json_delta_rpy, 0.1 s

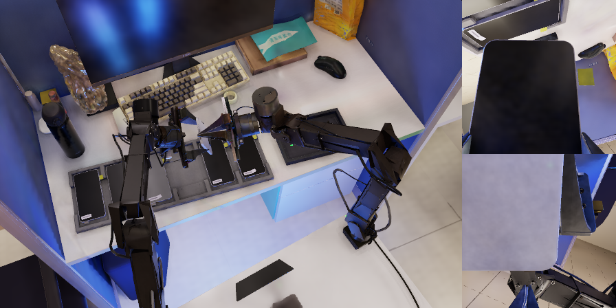R 358 -4 270, 35 92 -16, -90 28 -33, 0. L 405 -23 183, -6 -83 -55, 90 -28 32, 76. Camera -226 225 1209, 45 -24 -86, -48 -88 -1

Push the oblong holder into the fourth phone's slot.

{"right": {"position": {"x": 0.4, "y": -0.9, "z": -2.3}}, "left": {"grip": 0.70}}
